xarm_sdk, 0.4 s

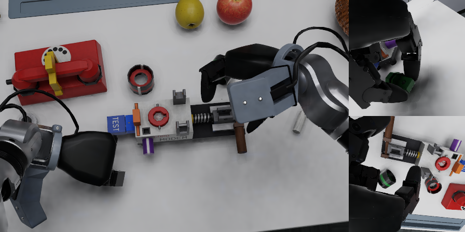R 283 -73 141, -45 27 -85, 70 70 -15, 71, tips 0 40 130, -2 123 125, -41 42 60. L 234 155 16, 19 0 -98, 47 88 9, 17, tips 7 -71 118, 3 -103 124, -40 -49 61. Camera 54 30 776, 34 -3 -94, -8 -100 0
right.set_servo_cartesian([282.9, -73.4, 141.3, -169.7, -30.2, 129.7])
right.set_gripper_position(631)
right.move_thumb(-0.2, 39.7, 130.1)
right.move_index(-2.4, 123.1, 124.8)
right.move_middle(-40.9, 41.8, 59.8)
left.set_servo_cartesian([234.0, 154.9, 16.0, 174.8, 9.7, 151.0])
left.set_gripper_position(153)
left.move_thumb(6.7, -71.2, 117.7)
left.move_index(2.6, -102.6, 123.9)
left.move_middle(-39.6, -48.8, 60.6)

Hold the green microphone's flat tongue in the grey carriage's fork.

right.set_servo_cartesian([278.2, -36.5, 170.7, -164.8, -42.0, 133.1])
right.set_gripper_position(382)
right.move_thumb(2.5, 54.7, 129.6)
right.move_index(0.5, 110.7, 124.4)
left.set_servo_cartesian([230.7, 121.0, 61.7, 178.5, 16.5, 154.3])
left.set_gripper_position(0)
left.move_thumb(6.7, -71.1, 117.8)
left.move_index(2.6, -102.6, 124.0)
left.move_middle(-39.6, -48.8, 60.5)
